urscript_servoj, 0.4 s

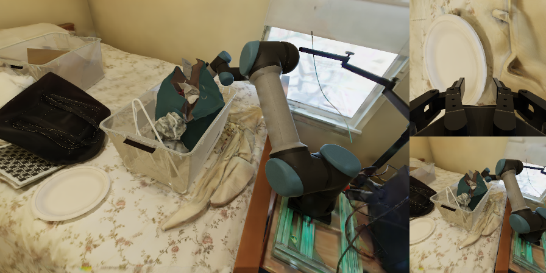R joints -230 -31 62 -142 -60 26, 752 -502 106, 59 9 -81, -76 -30 -58, 40. Camera 217 562 715, 29 -70 -65, -90 -44 8
servoj([-4.0213, -0.5379, 1.0896, -2.4815, -1.0391, 0.4554])
rq_move(136)

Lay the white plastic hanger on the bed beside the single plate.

servoj([-3.9870, -0.5731, 1.0678, -2.4404, -1.0581, 0.4791])
rq_move(135)
